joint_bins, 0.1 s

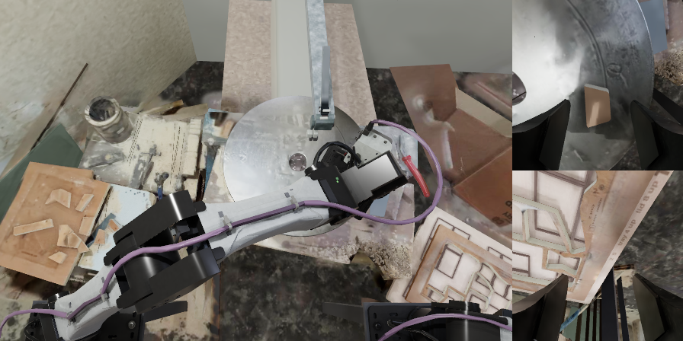R joints -98 160 69 6 -1 5, -39 -613 -269, 0 -8 -100, -98 22 -2, 70. L joints -66 137 107 -30 -19 -29, 260 -173 21, 49 -30 -82, -52 -85 0, 66. Camera 55 1 738, 32 0 -95, 1 -100 0

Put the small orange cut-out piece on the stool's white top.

128 130 129 127 128 128 207 128 128 128 128 128 128 194
